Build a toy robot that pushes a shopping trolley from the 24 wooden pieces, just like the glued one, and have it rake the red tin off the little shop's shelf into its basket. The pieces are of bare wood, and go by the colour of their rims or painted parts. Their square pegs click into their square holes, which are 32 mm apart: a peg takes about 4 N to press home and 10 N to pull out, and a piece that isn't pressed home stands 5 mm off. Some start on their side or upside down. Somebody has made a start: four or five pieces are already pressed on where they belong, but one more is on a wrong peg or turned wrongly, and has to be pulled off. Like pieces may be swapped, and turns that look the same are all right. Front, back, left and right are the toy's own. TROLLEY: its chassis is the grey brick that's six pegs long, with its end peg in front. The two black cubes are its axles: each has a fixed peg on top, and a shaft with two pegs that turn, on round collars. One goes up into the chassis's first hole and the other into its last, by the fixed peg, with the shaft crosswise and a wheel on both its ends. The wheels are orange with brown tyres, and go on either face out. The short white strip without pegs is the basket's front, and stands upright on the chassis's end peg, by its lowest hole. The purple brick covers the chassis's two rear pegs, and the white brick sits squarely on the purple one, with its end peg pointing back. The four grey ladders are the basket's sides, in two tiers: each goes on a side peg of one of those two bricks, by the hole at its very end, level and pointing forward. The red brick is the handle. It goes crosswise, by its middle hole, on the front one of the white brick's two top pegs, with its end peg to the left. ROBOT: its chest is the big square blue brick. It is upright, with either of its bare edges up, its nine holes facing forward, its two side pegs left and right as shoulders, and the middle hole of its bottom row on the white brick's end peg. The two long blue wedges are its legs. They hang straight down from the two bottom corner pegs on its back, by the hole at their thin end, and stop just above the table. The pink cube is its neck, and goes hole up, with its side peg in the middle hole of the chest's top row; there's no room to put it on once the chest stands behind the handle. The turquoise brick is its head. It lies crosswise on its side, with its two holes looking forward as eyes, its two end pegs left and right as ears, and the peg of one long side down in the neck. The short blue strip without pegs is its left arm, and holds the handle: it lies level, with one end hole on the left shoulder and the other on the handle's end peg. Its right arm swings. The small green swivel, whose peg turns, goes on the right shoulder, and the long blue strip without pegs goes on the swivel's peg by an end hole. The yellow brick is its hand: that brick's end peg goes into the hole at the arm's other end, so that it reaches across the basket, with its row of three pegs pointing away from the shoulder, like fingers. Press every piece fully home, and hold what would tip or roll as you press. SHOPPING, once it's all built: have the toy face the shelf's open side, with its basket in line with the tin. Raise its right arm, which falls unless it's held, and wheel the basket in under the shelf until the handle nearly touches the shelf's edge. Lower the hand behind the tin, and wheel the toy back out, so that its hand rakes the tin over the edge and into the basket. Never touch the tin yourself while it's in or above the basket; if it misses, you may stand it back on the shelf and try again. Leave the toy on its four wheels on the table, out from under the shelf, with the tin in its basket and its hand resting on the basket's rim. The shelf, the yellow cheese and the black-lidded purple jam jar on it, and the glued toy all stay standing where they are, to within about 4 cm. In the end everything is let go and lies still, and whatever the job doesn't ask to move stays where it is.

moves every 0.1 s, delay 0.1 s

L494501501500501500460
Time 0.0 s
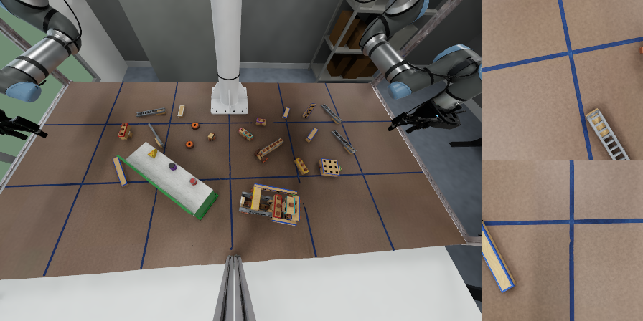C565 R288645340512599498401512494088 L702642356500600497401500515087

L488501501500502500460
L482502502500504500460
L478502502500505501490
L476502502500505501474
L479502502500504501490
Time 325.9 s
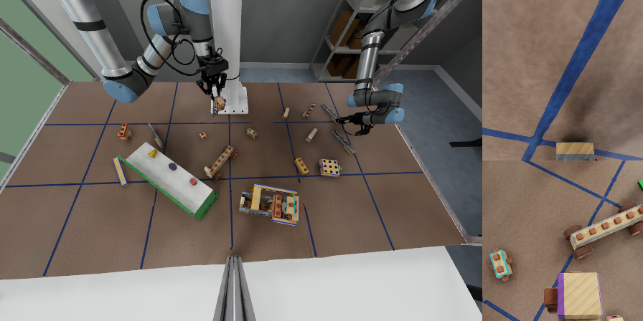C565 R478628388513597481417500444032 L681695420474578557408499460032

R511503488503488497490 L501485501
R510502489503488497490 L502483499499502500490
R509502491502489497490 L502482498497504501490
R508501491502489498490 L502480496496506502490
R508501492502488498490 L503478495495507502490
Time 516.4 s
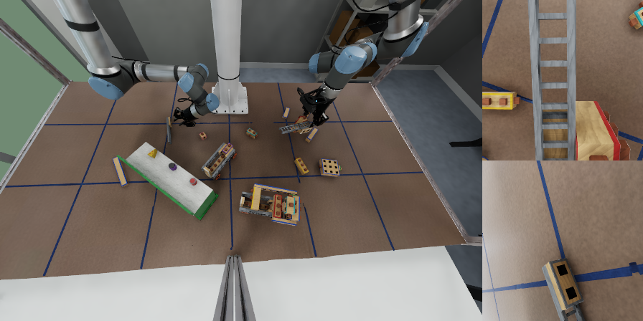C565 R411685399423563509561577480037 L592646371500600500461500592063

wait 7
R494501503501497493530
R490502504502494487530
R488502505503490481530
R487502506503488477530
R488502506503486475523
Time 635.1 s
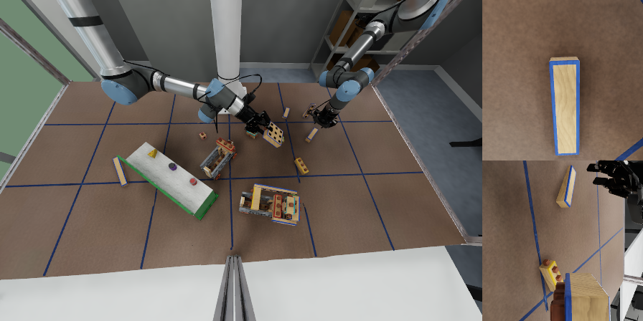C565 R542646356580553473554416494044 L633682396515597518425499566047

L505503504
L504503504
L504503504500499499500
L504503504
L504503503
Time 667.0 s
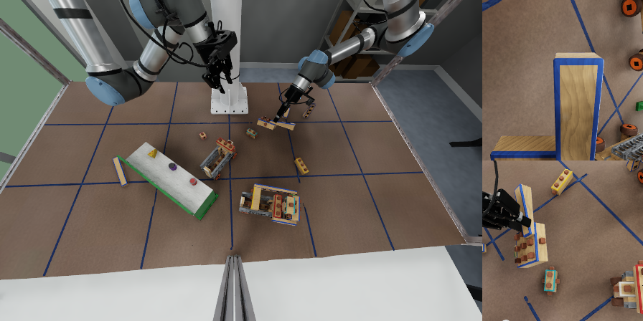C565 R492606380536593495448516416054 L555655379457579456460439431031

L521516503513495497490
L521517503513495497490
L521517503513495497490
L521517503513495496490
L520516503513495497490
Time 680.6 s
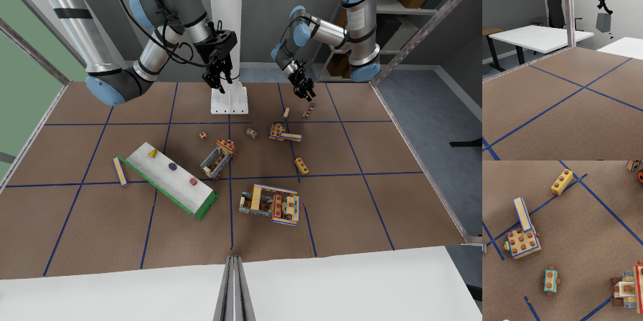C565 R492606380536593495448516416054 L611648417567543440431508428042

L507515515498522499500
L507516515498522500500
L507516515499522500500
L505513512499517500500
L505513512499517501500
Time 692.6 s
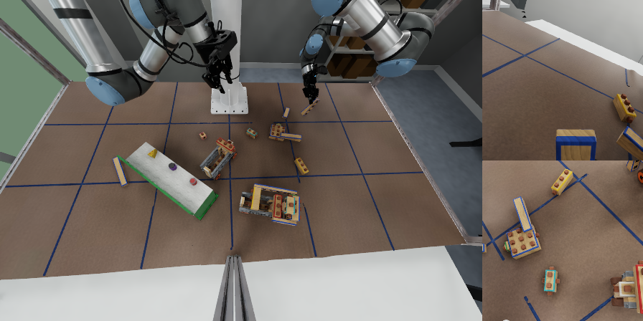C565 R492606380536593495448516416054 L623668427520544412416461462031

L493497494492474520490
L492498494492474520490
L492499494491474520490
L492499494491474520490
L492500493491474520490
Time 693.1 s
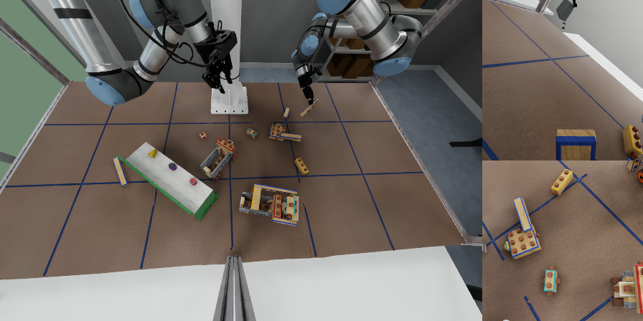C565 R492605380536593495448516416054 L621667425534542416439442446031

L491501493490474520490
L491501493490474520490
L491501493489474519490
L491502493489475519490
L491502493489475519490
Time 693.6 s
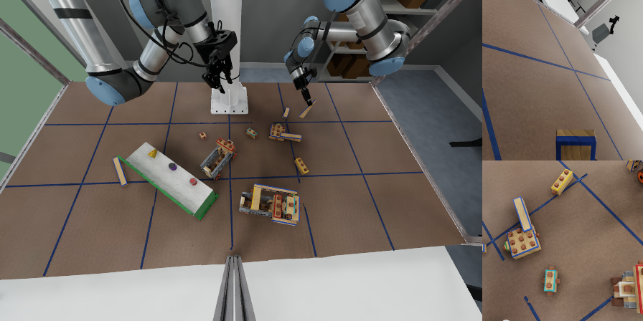C565 R492606380536593495448516416054 L618668423547542423468426440031

L491503493488475519490
L490503493488475519490
L490504493488475519490
L490504493487475519490
L490504493487475519490
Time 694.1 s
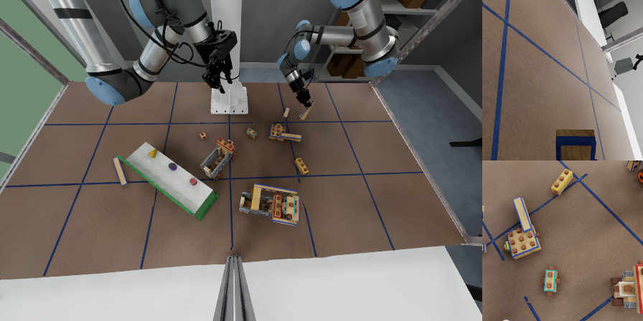C565 R492605380536593495448516416054 L615669420558544432502415447031

L490504493487475519490
L489504493487475518490
L489505492487475518490
L489505492487475518490
L489505492486475518490
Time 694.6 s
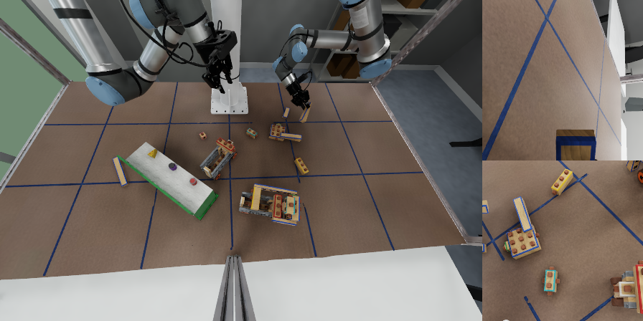C565 R492605380536593495448516416054 L612670418565547440528412461031

L489505492486475518490
L488506492486474518490
L488506492486474518490
L487506492485474517490
L487506492485475517490
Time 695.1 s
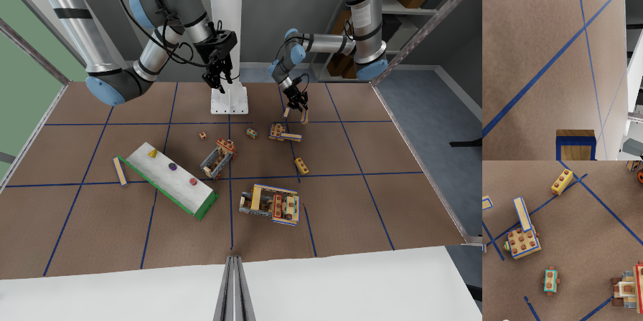C565 R492605380536593495448516416054 L609671415570552451551416484031

L487506492485475517490
L487506491485475517490
L487507491485475517490
L486507491485475517490
L486507491485474516490
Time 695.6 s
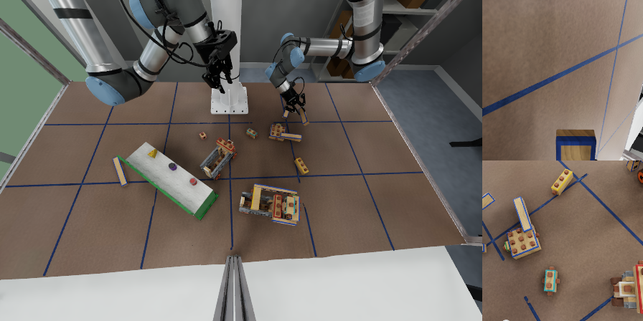C565 R492606380536593495448516416054 L605673412572557461566426513031

L486507491485474516490
L486507490486474516490
L485507490486474516490
L485507490486474516490
L484507490485474516490
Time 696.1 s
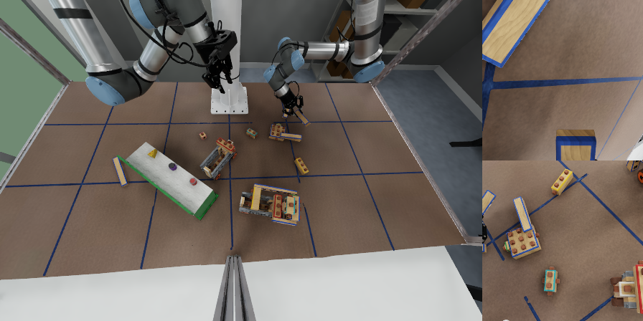C565 R492606380536593495448516416054 L601675409571564471570442541031

L484507490485474516490
L484507489485474516490
L483508489485474516490
L483508489486474516490
L483508489486475515490
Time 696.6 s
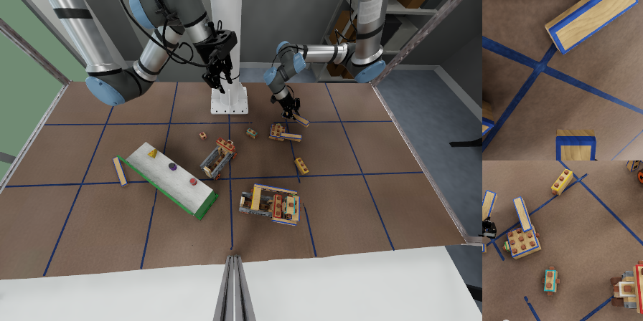C565 R492606380536593495448516416054 L597677406566572478563462567031

L483507489487476514490
L486506491490480512490
L487505491491482511490
L488504492492483510490
L488504492492484509490
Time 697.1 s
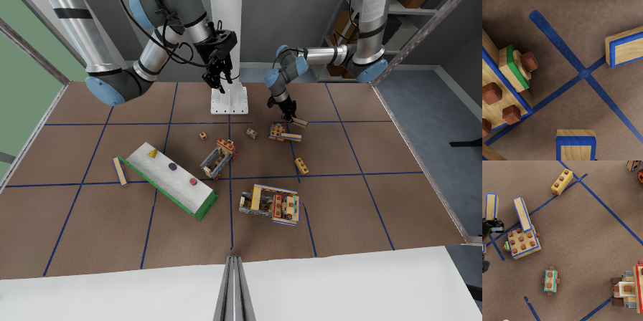C565 R492606380536593495448516416054 L592679403561578483551478583031

L490504494493486508490
L490503494494488507490
L491503495495489507490
L491503495495490506490
L492503495496490506490
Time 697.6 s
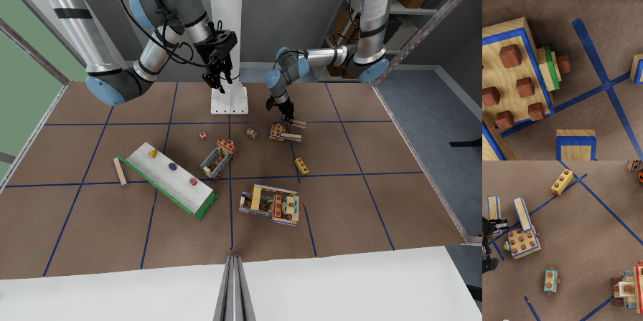C565 R492606380536593495448516416054 L590680401556581486540488591031

L492503496496491505490
L493502496496492505490
L494502497497494504490
L494501497498494504490
L495501498498495503490
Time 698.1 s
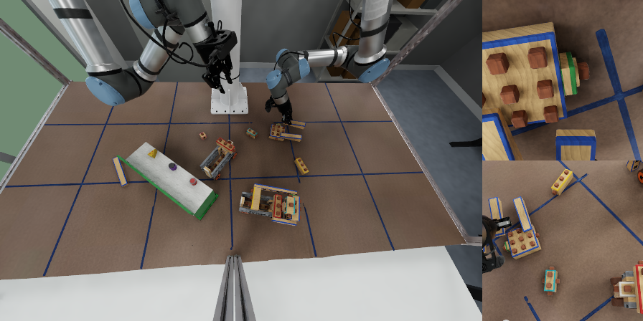C565 R492606380536593495448516416054 L588681399553583487533494594031

L495501498498495503490
L495501498498495503490
L495501498498496503490
L495501498499496503490
L496501498499496502490
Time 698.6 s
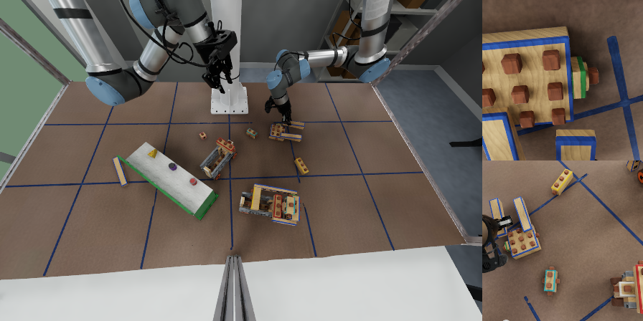C565 R492606380536593495448516416054 L587681399552585487529497596031

L496501498499496502490
L496501498499496502490
L496501498498496502490
L495501498498496503490
L495501498498496503490
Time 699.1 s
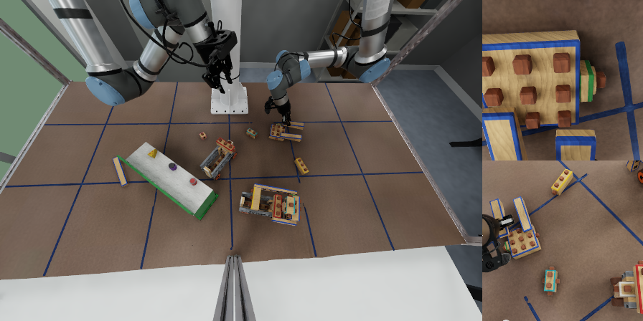C565 R492606380536593495448516416054 L586682398551585488526499597031

L495501498499496503490
L497501499499497502490
L498500499
hold
hold
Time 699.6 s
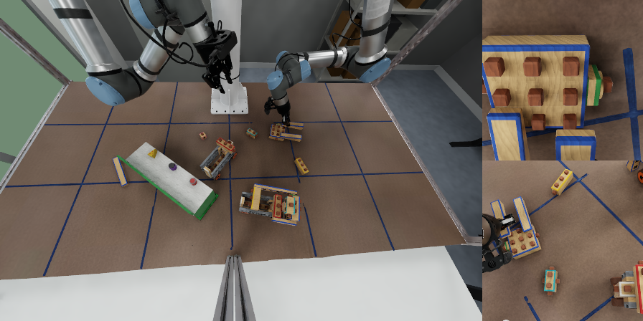C565 R492606380536593495448516416054 L585682397549586488523501597031

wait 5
L501502500
L502504499
L503505499
L504506499
L504506499
L504506498
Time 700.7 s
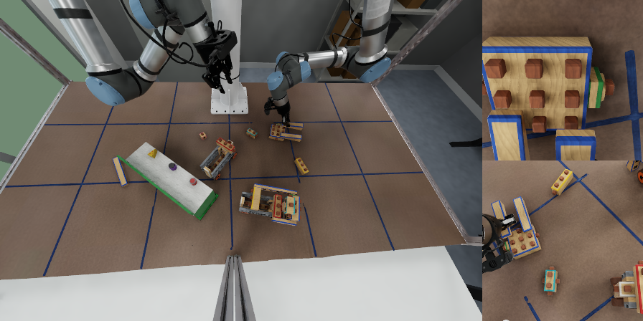C565 R492606380536593495448516416054 L585683397549587488522501597031

L503505498500500501490
L503505498
L503504499
L503504499
L502504500
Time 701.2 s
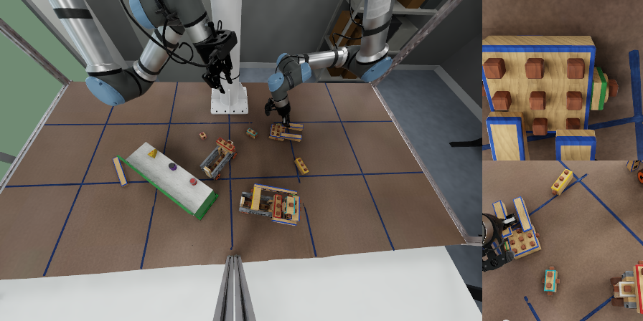C565 R492606380536593495448516416054 L585684396548587488522501598031

L502504500
L502504500
L502505500
L501505500
L501505500
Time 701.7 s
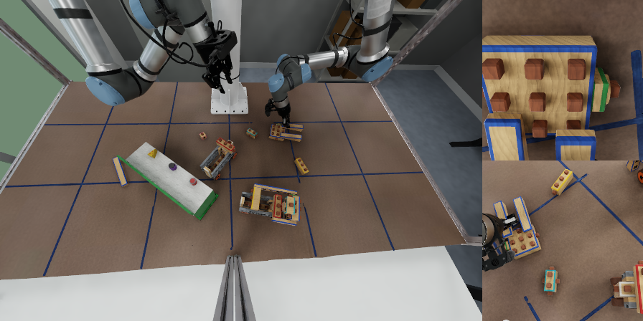C565 R492606380536593495448516416054 L586685396548587488522501597031

L501505501
L501504501
L501503501
L501502501
hold
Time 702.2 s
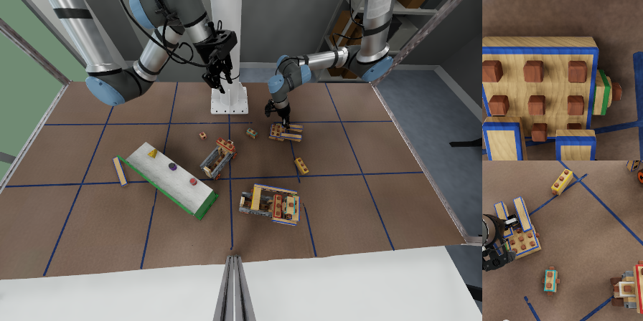C565 R492606380536593495448516416054 L586686396548587488522501598031

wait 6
L500501500
L500502500
L500503500
L500503500
L500503499
L500503499
L500504499
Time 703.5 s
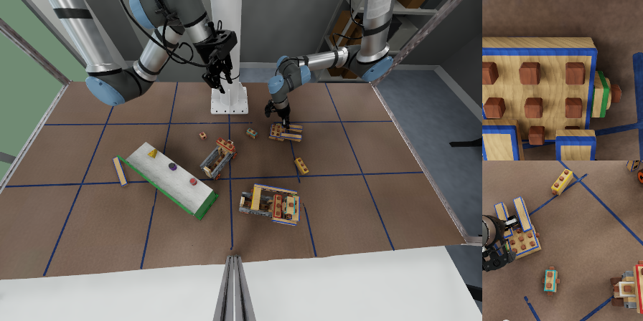C565 R492606380536593495448516416054 L586687397548587488522501597031

L500500500
L500500500
hold
hold
L500500500
L500501500
hold
L499502500
L499502500
L499502500
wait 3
L500502500
L500502500
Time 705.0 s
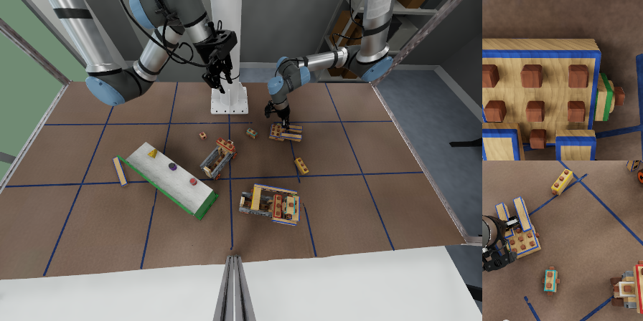C565 R492606380536593495448516416054 L586688396548587488522501597031

L500503500
L500503500
L500503500
L500504500
L500504500
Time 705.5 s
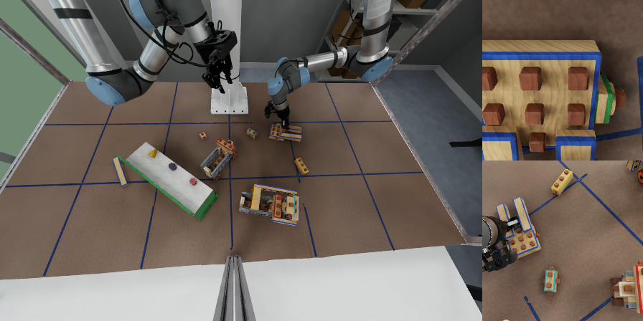C565 R492606380536593495448516416054 L586689396548587488522501598031

L500504500
L500504500
L500503500
L500503500
L500500500
hold
L500495502
L501490503
L502486505
L502481504
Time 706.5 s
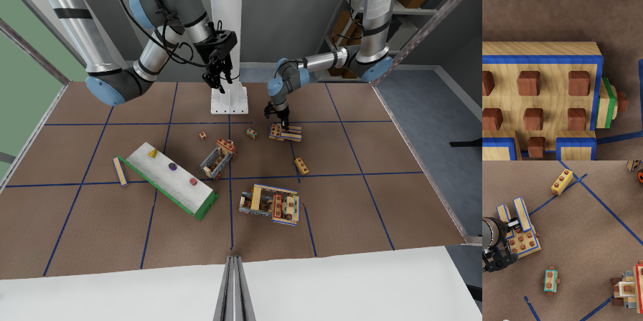C565 R492606380536593495448516416054 L586689397548587489522501598031

L502485503
L502489502
L501493501
L501495501
L501497500
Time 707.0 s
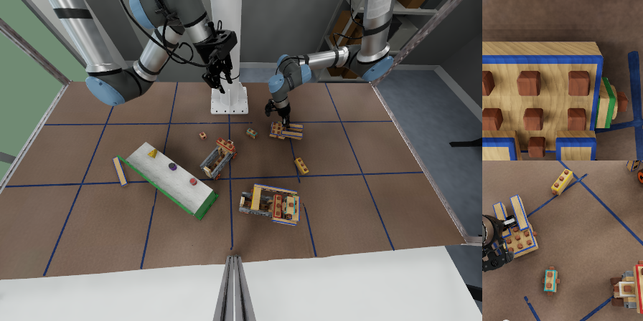C565 R492606380536593495448516416054 L586686397548587489522501598031

L501497500
L501498500
hold
hold
hold
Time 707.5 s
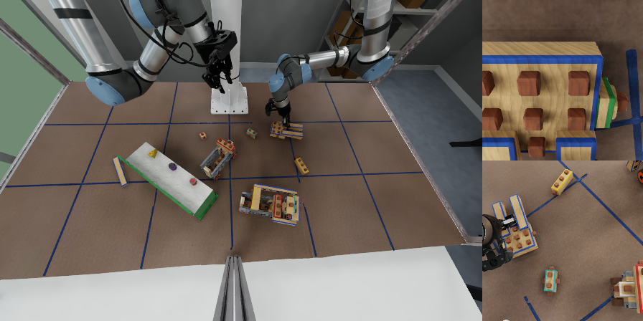C565 R492605380536593495448516416054 L587686398548587488522501597031

hold
hold
L500500501500500499490
L501500501500500498490
L501499502500500497490
L501499502
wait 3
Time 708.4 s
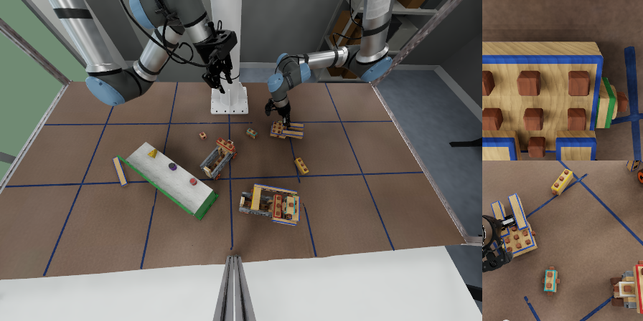C565 R492606380536593495448516416054 L587685398550586488522500597031

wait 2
L500499499
L499497498500500502490
L499495498501501503490
L499494497501501503490
L499494498501501503490
L499496499
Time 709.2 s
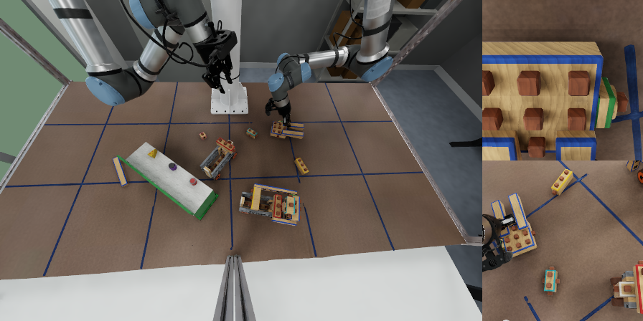C565 R492606380536593495448516416054 L587684398549586488523500597031

L499497500
hold
hold
hold
L500501500
L500502500
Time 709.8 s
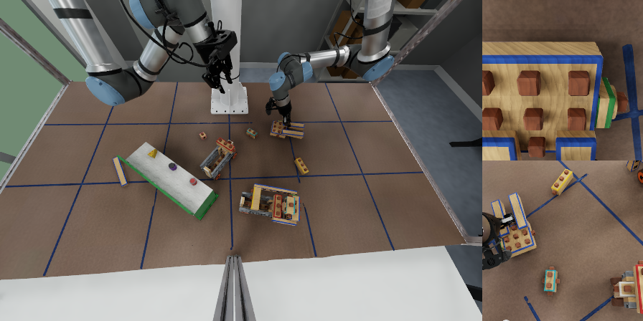C565 R492606380536593495448516416054 L587684397548587488523500597031

L500503499
L500504499
L500505499
L500505499
L500505499
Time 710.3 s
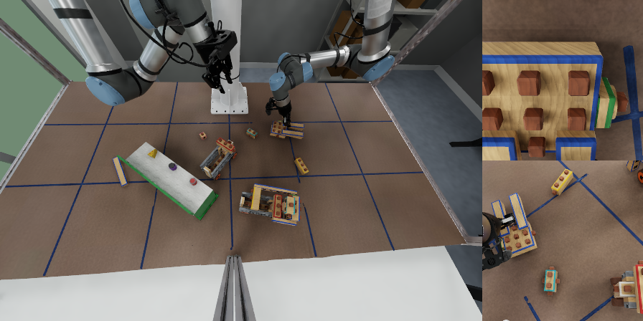C565 R492606380536593495448516416054 L587684397547587488523500597031

L499505499
L499505499
L499505499
L499505499
L499505499
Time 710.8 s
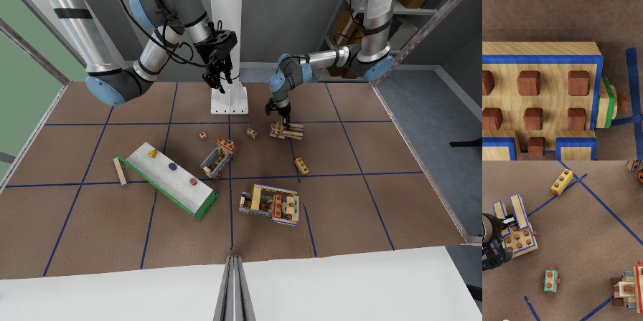C565 R492606380536593495448516416054 L586685397547587488523500597031

L500505500
L500505500
L500505500
L500505500
L500505500
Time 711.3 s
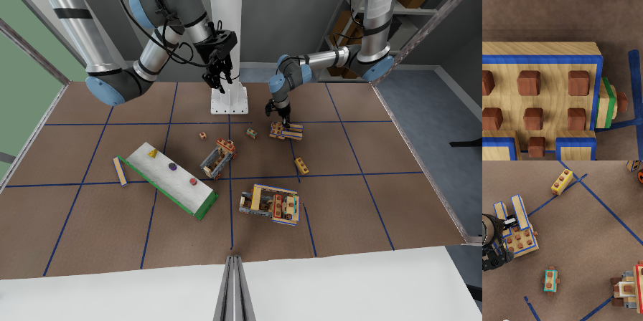C565 R492605380536593495448516416054 L586686397547587488523500597031

L500505500
L500505500
L500505501
L499504501
L499503501
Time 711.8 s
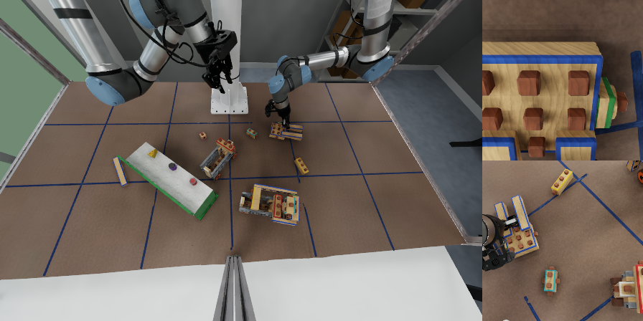C565 R492606380536593495448516416054 L586687397547587489523500597031

L500503501
L500502500
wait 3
L500501500
L500502500
L500502500
L500503499
L500503499
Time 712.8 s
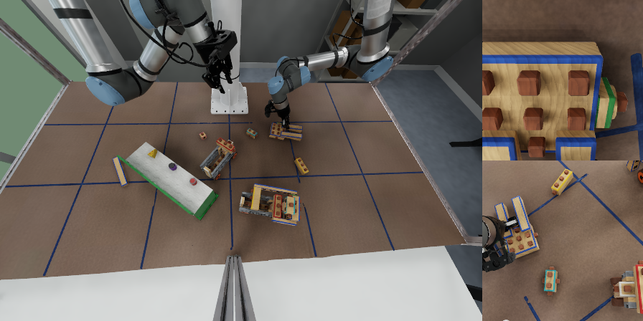C565 R492606380536593495448516416054 L586689397548587489523500597031

L500503499
L500503500
L500503500
L500503500
L500503500
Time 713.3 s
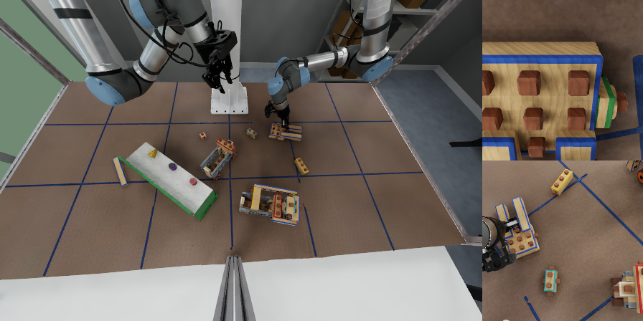C565 R492605380536593495448516416054 L586690397548587489523500597031

L500503499
L500503499
L500502499
hold
hold
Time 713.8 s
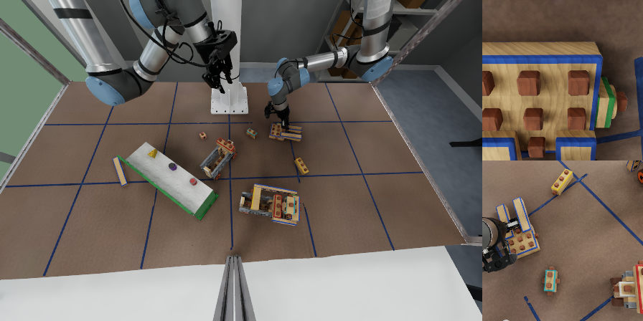C565 R492605380536593495448516416054 L586690397548587489523500597031

hold
L500493500
L500485500
L497472496500498501490
L494459492500497501490
L491463487500496501490
L489471485500496501490
L488480484500496500490
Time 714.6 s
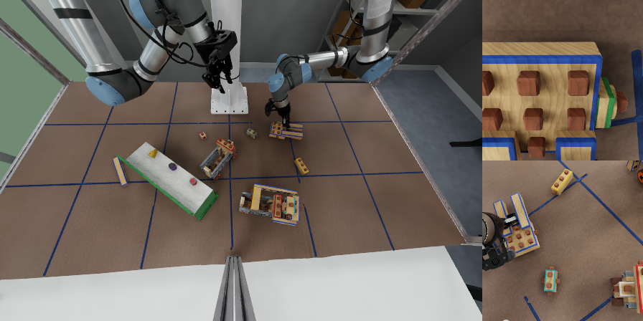C565 R492605380536593495448516416054 L585682395548587489521500598031

L488487484501496500490
L489490485501496500490
L491493486501496500490
L491494487501497500490
L492495489500497500490
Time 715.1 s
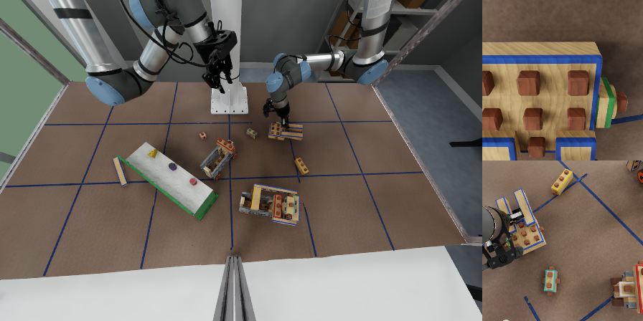C565 R492605380536593495448516416054 L581679390548587491517500598031

L493496490
L495497493
L497500495
L498503496
L499505498501498500490
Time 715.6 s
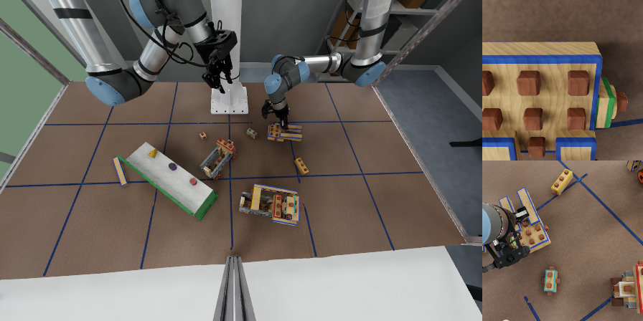C565 R492605380536593495448516416054 L579678388548587492516500599031

L499506498
L499506499
L499506499
L500506499
L500505499
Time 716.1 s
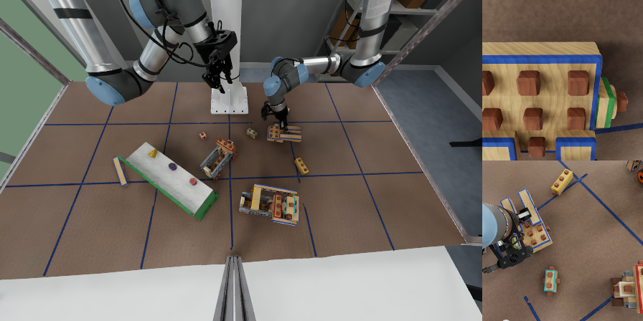C565 R492605380536593495448516416054 L579680387549587493515500599031

L500505499
L500504499
L500504499
L499504500
L499504500
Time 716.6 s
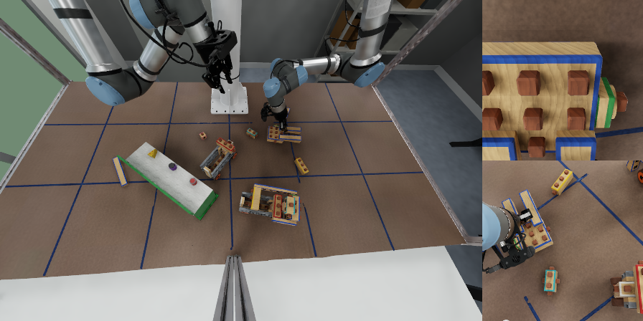C565 R492605380536593495448516416054 L579682387549587493515500599031

L499503500
L499503500
L499504500
L499504500
L499504500
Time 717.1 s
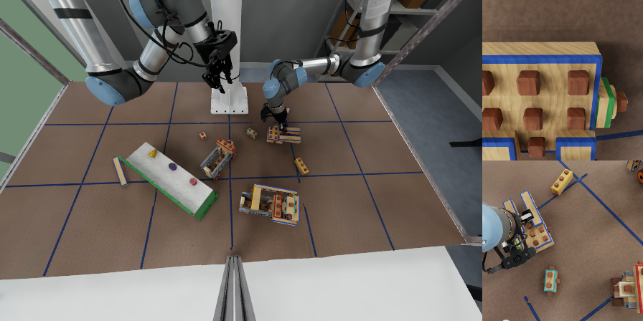C565 R492605380536593495448516416054 L579683387549587493514500599031

L500503500
L500502501
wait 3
L500503501
L500505501
L500507501
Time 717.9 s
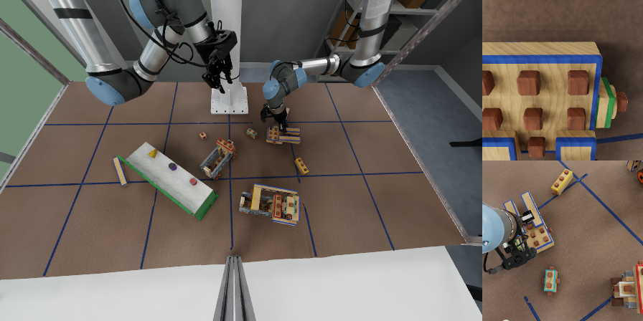C565 R492605380536593495448516416054 L578684387548587493514500599031

L500508500499499500490
L500508500
L500507500
L500506500
L500505499
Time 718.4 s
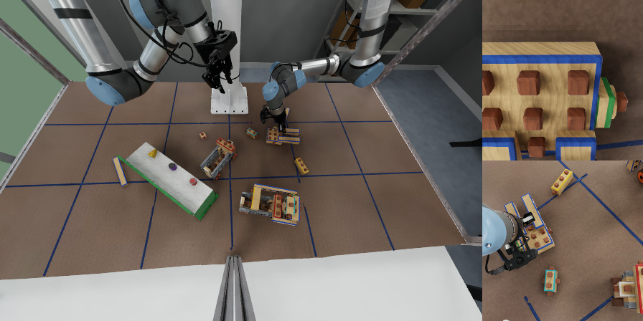C565 R492605380536593495448516416054 L578686387548587494513500599031

L501505499
L501505499
L501504499
L500504499
L500504499
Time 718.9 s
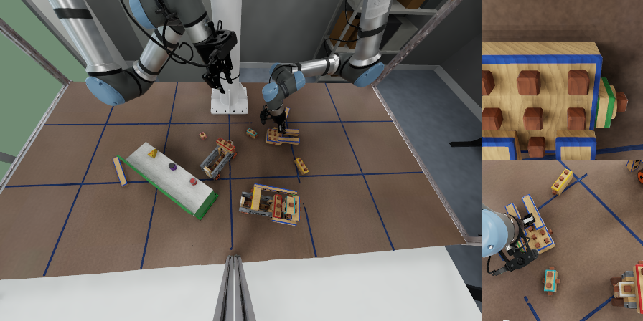C565 R492605380536593495448516416054 L578688387548587493513500599031

L500504499
L500503498
L500503498
L500503498
L500503498
